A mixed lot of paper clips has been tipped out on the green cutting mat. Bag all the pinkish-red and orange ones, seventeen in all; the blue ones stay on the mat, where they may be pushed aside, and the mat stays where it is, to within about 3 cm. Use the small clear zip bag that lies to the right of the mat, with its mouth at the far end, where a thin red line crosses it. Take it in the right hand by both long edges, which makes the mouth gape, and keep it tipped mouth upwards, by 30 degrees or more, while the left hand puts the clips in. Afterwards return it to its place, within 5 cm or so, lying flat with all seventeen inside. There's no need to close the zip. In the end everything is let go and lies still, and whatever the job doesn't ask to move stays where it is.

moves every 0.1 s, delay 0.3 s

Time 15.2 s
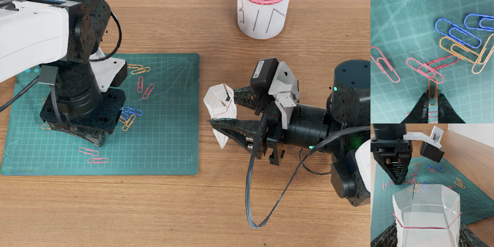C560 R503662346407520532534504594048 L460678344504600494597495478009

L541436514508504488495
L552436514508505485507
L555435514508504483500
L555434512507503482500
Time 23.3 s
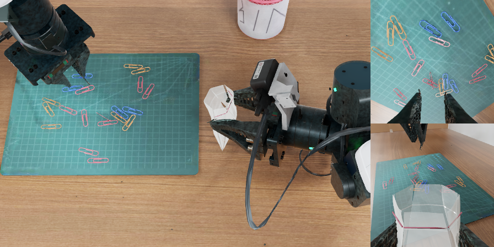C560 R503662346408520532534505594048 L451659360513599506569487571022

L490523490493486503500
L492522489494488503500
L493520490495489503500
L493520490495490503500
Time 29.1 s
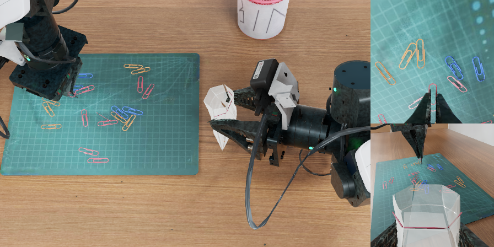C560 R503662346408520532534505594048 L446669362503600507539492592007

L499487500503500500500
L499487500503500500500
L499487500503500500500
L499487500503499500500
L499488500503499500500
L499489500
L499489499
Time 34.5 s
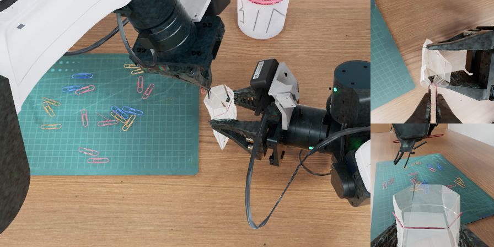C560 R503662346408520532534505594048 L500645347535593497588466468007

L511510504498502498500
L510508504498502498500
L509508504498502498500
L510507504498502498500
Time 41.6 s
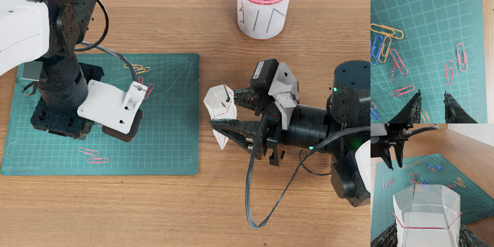C560 R503662346408520532534505594048 L455670342500600504477504403022

L496506493
L496504495
L497502498
L498501498
L498501498
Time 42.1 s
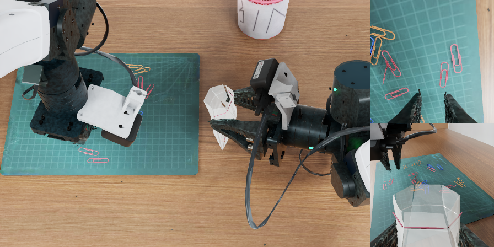C560 R503662346408520532534505594048 L455671340500600503477503403022

L498501498
L498501498
L498501499
L498501499
L498500499
L498500499
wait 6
L500503500499500500500
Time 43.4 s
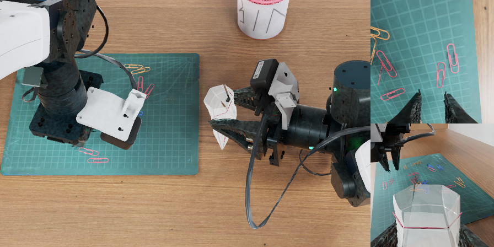C560 R503662346408520532534505594048 L454672340499600502477502403022

L500506498498501500500
L500511497496501500500
L500514495495501501500
L500517494494501501500
L499517494494500501500
L499517494494500501500
L499517494494500501500
L500513495495500500500
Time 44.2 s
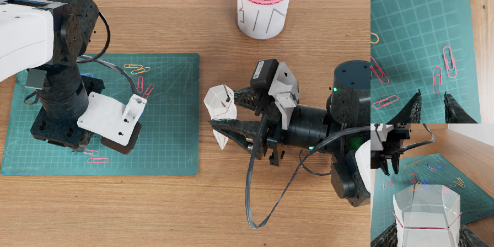C560 R503662346408520532534505594048 L454675339498600499476498403022

L500512496496500500500
L500511496496500500500
L500514495495500500500
L500513495495500500495
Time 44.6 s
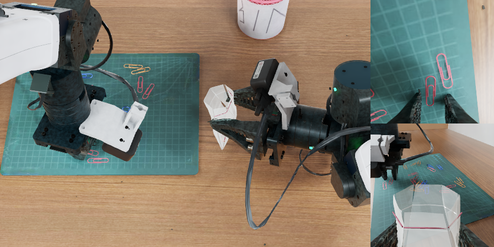C560 R503662346408520532534505594048 L454678337497600495476494403022

L500511496496500500495
L500510496496500500494
L500509495496500500494
L500509495496500500494
L500510496496500500495
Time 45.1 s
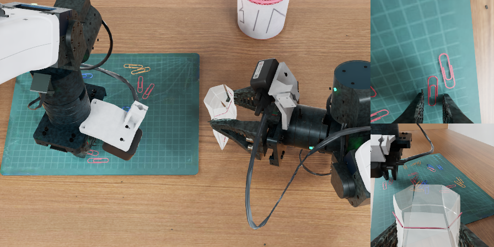C560 R503662346408520532534505594048 L454678338497600495476495403018

L500510496497500500495
L501510497497500500495
L501510498497500500495
L500510498497499500495
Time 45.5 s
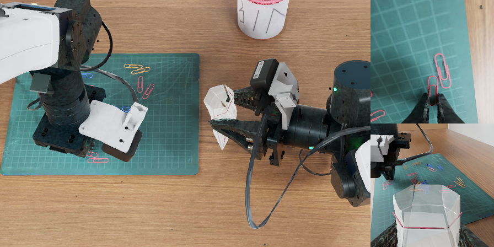C560 R503662346408520532534505594048 L453678337497600494476493403008

L500510498497499500495
L500510498497499500507
L501497503502500499500
L502485507506500499500
L503474510510500498500
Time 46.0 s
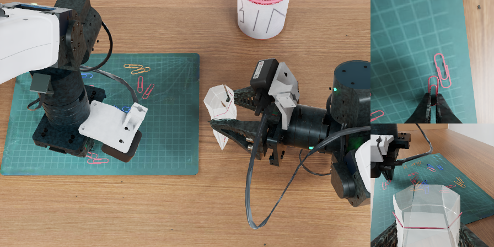C560 R503662346408520532534505594048 L453678337497600494476493403007

L503462513513500497500
L510461512509492496500
L517468509503485495500
L524473508499478493500
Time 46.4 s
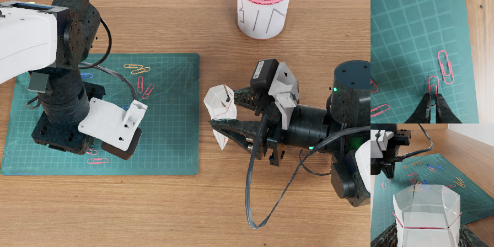C560 R503662346408520532534505594048 L454677338497600496475496403007

L529473510499475491500
L531475510498473490500
L531477509496473490500
L532479508495472490500
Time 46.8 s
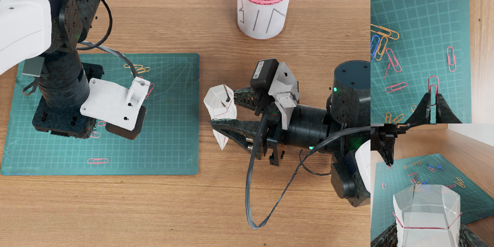C560 R503662346408520532534505594048 L457666340500600501487501401007

L532481507495472490500
L532481506494472490500
L532480506494472490500
L532480507494472489500
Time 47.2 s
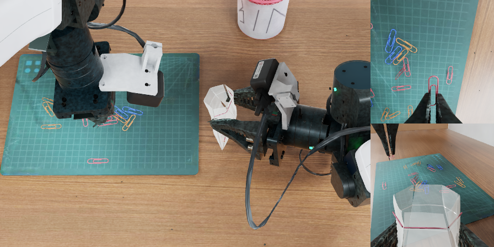C560 R503662346408520532534505594048 L464659341505600498508498400007

L532481506494472489500
L532481505493472490500
L533480504492472490500
L533480505492472490500
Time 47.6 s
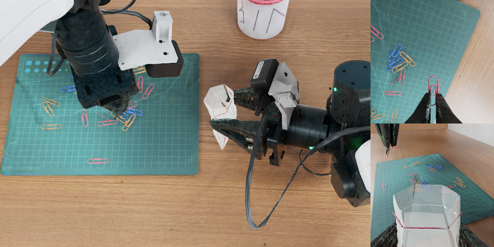C560 R503662346408520532534505594048 L472653342514599496536491407007

L533480505492472489500
L533482505492472490500
L534485504492472490500
L535488504491472490500
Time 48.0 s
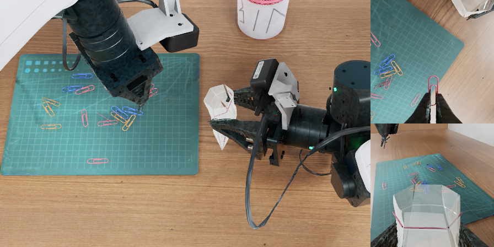C560 R503662346408520532534505594048 L479648342521598494555484418007

L536490504492472490500
L537494506492472490500
L535497505492473490500
L526499502492479492500
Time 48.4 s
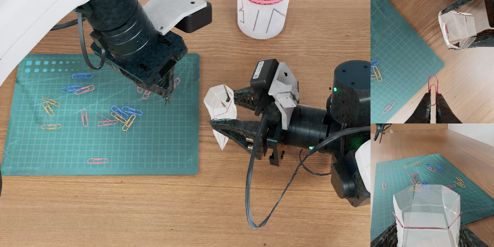C560 R503662346408520532534505594048 L489644343530595495574474438007

L519506499491486496500
L514511497491491499500
L514514498492495500500
L513512500494496500500
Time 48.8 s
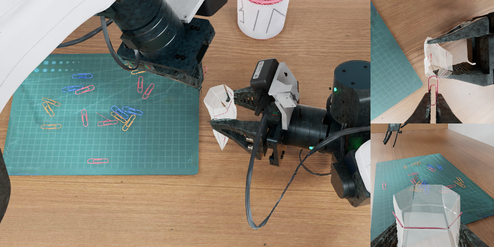C560 R503662346408520532534505594048 L497642345537593500584466457007

L512508502496497499500
L512505503497498499500
L513504504497498499500
L513504504497498499500
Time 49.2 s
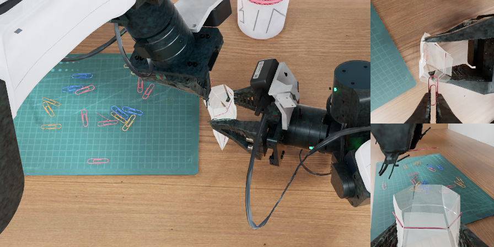C560 R503662346408520532534505594048 L500647344536593495586465464007

L511501504
L509499503
L508497503
L508497503
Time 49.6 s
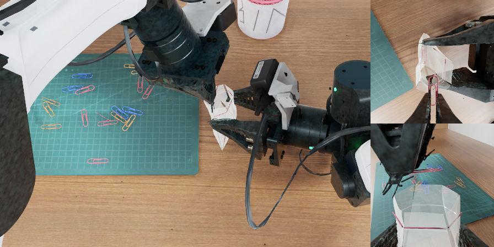C560 R503662346408520532534505594048 L501649344535593493587465466007

L508497503
L507497503
L507497503
L507497503
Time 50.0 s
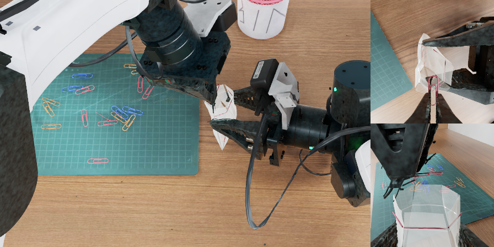C560 R503662346408520532534505594048 L502649344535593493587465466007

L507497503
L507497503
L507497503
L507497503
L507497503
L506498501
L505499500
L503500500
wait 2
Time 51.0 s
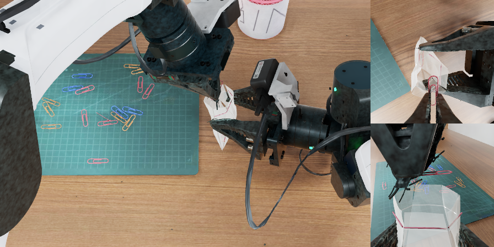C560 R503662346408520532534505594048 L503649345536593493587464467007

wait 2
L501507501499501500500
L501515503499502501500
L501516503
L500512502499501501500
L500505501500501500514
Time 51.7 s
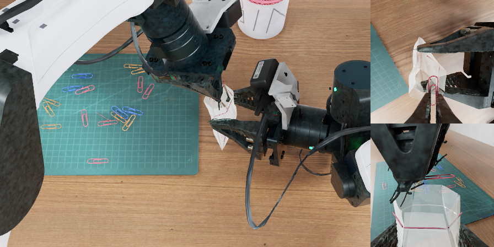C560 R503662346408520532534505594048 L503649345536593492587464467007

L499505501500501501507
L499504501
L500501501
L496487501504509502500
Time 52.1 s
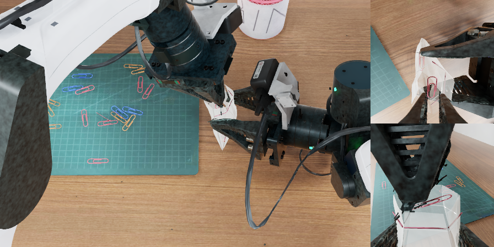C560 R503662346408520532534505594048 L504653346535593490588464468015

L492474501506517504500
L483472500509523505508
L475478501511526505508
L463493497510527507505
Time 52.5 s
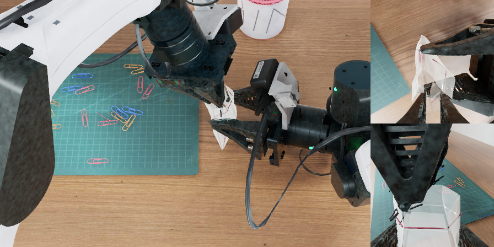C560 R503662346408520532534505594048 L503651345533593488587464466014

L455498496512527507500
L460498498510520505500
L459500493510520505500
L458503491511521505500
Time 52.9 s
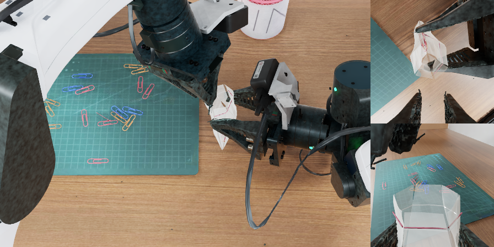C560 R503662346408520532534505594048 L500646342528595485579469447022

L462503491509519505500
L459504491509520505500
L457507490509521506500
L461505490508518505500
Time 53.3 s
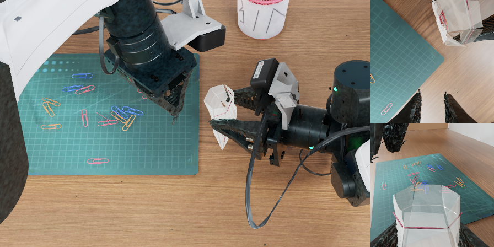C560 R503662346408520532534505594048 L488650340521597486566476429022

L459505490509520506500
L457507489509522506500
L462505489508519506500
L463510491508521506500
